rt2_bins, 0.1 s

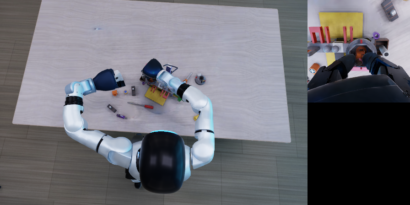R 369 44 114, -1 -4 -100, 45 89 -4, 9, tips -15 83 125, -14 99 123, -51 51 53. L 295 211 188, 26 -15 -95, 10 -98 18, 25, tips 2 66 126, 3 98 132, 43 43 56. Camera 31 27 996, 23 1 -97, 3 -100 0

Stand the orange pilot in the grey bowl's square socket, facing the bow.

0 127 129 128 128 128 128 255 128 128 128 128 128 128 128 128 128 128 128 128 128 128 128 175 128 128 128 128 128 128 128 128 128
